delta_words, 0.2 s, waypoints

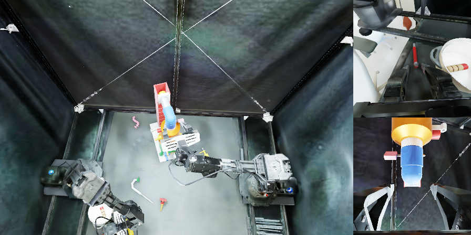R 21 825 370, -26 48 84, -96 0 -29, 61. L -294 1210 -45, -80 51 -31, -35 1 94, 33. Camera 1226, 4 90 44, 100 -4 0

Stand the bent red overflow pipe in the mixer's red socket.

R right 0 open 1 L left 5 down 4 away 1 tipaway 1 tipleft 1 close 1
